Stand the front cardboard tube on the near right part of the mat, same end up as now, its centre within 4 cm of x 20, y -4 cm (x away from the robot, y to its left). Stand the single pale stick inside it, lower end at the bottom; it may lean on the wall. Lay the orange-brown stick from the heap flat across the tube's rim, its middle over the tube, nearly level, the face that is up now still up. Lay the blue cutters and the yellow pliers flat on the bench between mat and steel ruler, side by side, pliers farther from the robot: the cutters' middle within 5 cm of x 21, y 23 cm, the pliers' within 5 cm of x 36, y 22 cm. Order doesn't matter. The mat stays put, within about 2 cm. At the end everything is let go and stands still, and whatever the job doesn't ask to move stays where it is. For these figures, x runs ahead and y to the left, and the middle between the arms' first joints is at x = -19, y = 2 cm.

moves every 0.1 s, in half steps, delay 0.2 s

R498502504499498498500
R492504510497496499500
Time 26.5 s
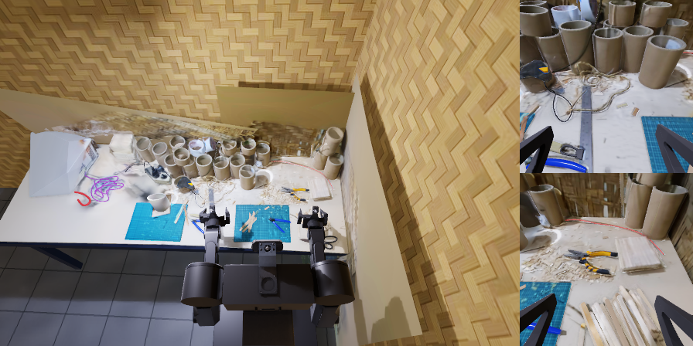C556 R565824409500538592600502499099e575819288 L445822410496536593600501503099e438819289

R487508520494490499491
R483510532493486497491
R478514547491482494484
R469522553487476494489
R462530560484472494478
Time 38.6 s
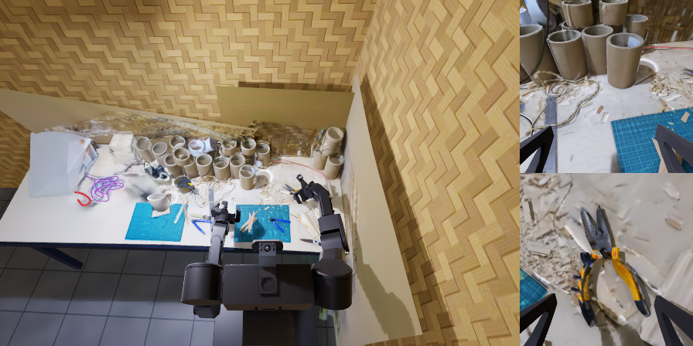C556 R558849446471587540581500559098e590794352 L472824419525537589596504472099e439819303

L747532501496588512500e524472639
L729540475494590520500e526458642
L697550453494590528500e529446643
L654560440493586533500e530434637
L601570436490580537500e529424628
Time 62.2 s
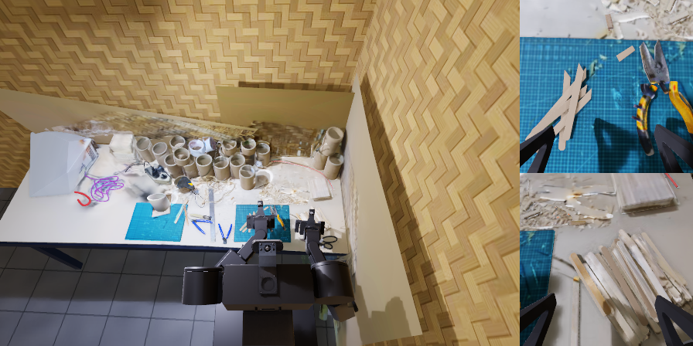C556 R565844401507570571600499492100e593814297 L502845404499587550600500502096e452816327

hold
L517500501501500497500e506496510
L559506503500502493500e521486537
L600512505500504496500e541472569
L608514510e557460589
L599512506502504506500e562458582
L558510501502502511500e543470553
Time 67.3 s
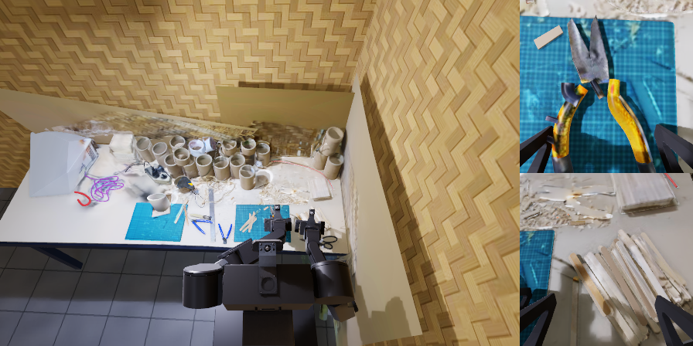C556 R565844401507570571600499492100e593814297 L524859406499587549600499503086e465808343

L503500498499500498460
L503500498499500498460
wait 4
L503494501
L503490501502500499490
L501480502504500500490
L500470500507500500490
L494458506512504500490
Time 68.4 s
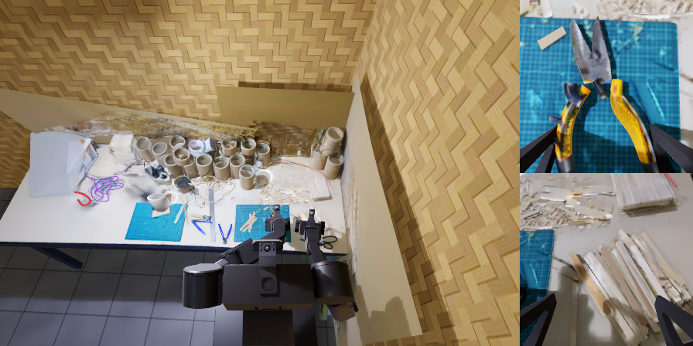C556 R565844401507570571600499492100e593814297 L523859405498587549600500504085e464808343

L489450509512504497490
L469448518512506497490e447486522
L454448525512508497490e432484524
L439456531511510498490
L436466529509510499490
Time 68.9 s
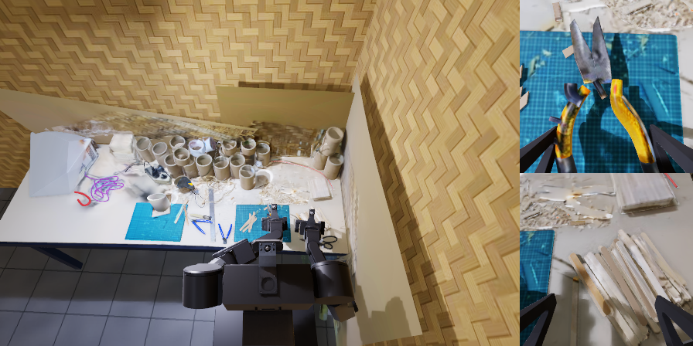C556 R565844401507570571600499492100e593814297 L517853406499585553600500501085e456807345

L447474522505508497490
R496502498498498501494 L445476525504508495490
R494504494497498502494 L442476528504508495490
R494504494 L428474532506506498490
R495502496 L452476526506504498490
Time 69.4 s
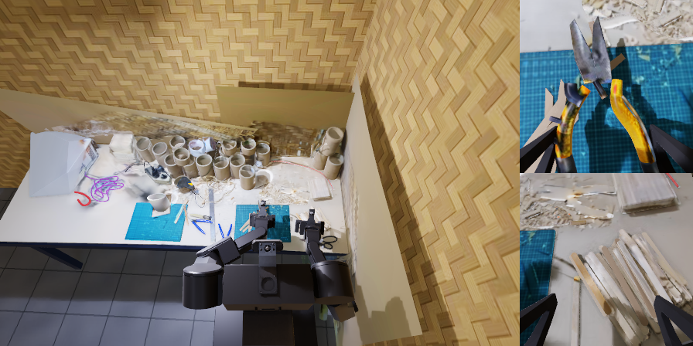C556 R564845401506570571600500492094e593814297 L502851410504584554600500492085e439804345

R489508490493498500480 L456478523505504497490
R480512484488496500480 L456478523504508495490
R473510484490494499490 L436476529505508497490
R475506490496494500500 L442480525
R471508488494494502476 L448478526506502498490
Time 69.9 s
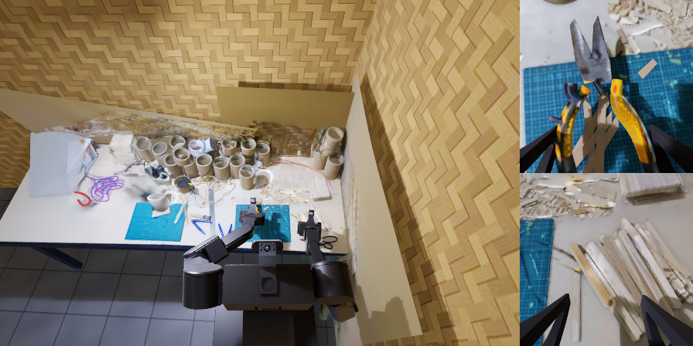C556 R563847398505575566600499493072e593814296 L488851414508584554599500485085e426801343

R468514480487494501476 L458476527506510494490
R461518475485492502486 L436478529505510497490
R468508487494494502500 L436478526
R469508489494494502482 L442484528503500501490
R465512482488494500481 L453488527502508496490
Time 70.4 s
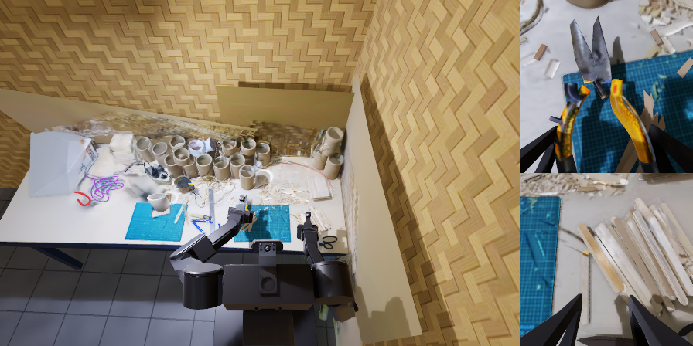C556 R560850394503580560600499496047e593814297 L472850418510583554598501481085e414796341

R462512481489494502490 L443490529
R465508489495494503495 L417502529500498504490
R467506493495496503495 L435510525498502504490
R467506493495496503500 L457508522
R470502498 L468508520498500501490
